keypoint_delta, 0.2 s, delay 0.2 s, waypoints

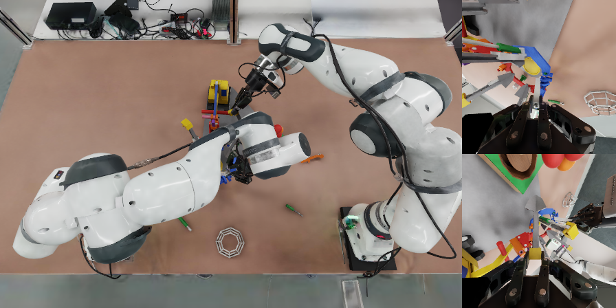R 9 843 496, -59 58 -56, 8 -65 -75, 26. L -15 882 248, -61 80 2, 48 38 -79, 13. Camera 1058, 0 94 34, 100 0 0

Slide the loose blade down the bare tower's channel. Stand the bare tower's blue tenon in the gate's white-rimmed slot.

R500500500502482480498517520 L502507500494494509506503488
